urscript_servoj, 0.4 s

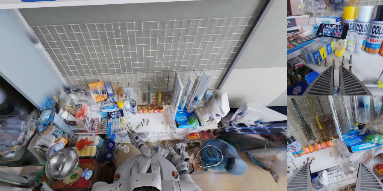R joints -126 16 7 -165 15 -23 13, 337 -251 179, 93 2 -38, -10 -95 -28, 119. L joints 67 -19 25 -98 6 11 56, 535 151 50, 78 51 -36, 56 -83 2, 14. Camera -51 -10 1281, 65 0 -76, -4 -100 -3
servoj([-2.2052, 0.2776, 0.1275, -2.8746, 0.2552, -0.4101, 0.2218]) # right
rq_move(3) # right
servoj([1.1655, -0.3341, 0.4364, -1.7167, 0.1038, 0.1932, 0.9749]) # left
rq_move(224) # left

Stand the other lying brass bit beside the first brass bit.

servoj([1.0682, -0.3678, 0.2945, -1.6275, 0.0684, 0.1102, 1.0428]) # left
rq_move(221) # left
